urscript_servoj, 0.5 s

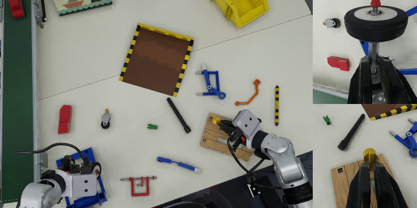R joints 10 -41 -18 -24 28 36 40, 263 -215 61, 72 48 -50, 56 -83 0, 5. L joints -35 94 -30 -25 -10 3 -55, 267 175 103, 36 -35 -86, -82 32 -47, 10. Camera 78 37 947, 32 -11 -94, -33 -94 0
servoj([0.1832, -0.7183, -0.3145, -0.4104, 0.4855, 0.6229, 0.6980]) # right
rq_move(241) # right
servoj([-0.6054, 1.6469, -0.5212, -0.4364, -0.1761, 0.0436, -0.9621]) # left
rq_move(224) # left

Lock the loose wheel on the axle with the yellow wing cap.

servoj([0.1879, -0.7219, -0.3275, -0.4175, 0.4981, 0.6406, 0.6976]) # right
rq_move(255) # right
rq_move(255) # left
